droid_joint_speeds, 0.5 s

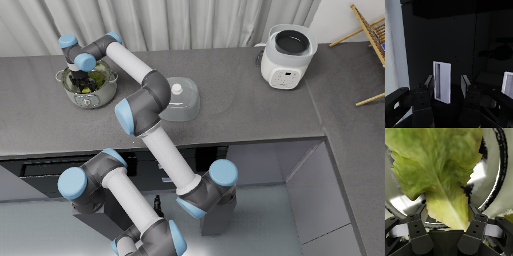R joints -141 -38 43 -87 -83 61, 512 327 786, -17 1 -98, -38 -92 6, 61. L joints -323 -6 126 -155 -59 110, 65 19 313, 87 -1 -49, 49 1 87, 42. Camera -409 -144 1917, 51 -4 -86, -7 -100 0

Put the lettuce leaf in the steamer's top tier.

[-0.01, 0.01, -0.22, 0.21, 0.00, -0.01, 0.75, 0.00, 0.00, 0.00, 0.00, 0.00, 0.00, 0.50]
